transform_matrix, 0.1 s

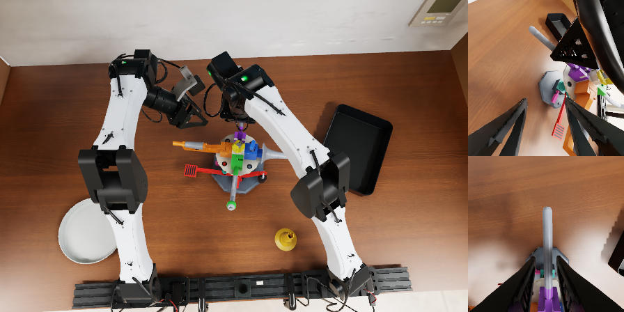R 444 -10 160, 29 -4 -96, -15 -99 -1, 32. L 439 104 168, -6 -75 -66, -83 -33 44, 56. Camera 30 31 903, 37 -2 -93, -5 -100 0
right matrix: 0.945 -0.146 0.291 0.444 -0.141 -0.989 -0.036 -0.010 0.294 -0.007 -0.956 0.160; gripper: 0.032
left matrix: 0.549 -0.834 -0.057 0.439 -0.576 -0.328 -0.749 0.104 0.605 0.444 -0.661 0.168; gripper: 0.056

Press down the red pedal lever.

right matrix: 0.942 -0.147 0.301 0.444 -0.143 -0.989 -0.035 -0.010 0.303 -0.009 -0.953 0.163
left matrix: 0.549 -0.834 -0.057 0.439 -0.575 -0.327 -0.750 0.104 0.607 0.444 -0.659 0.168
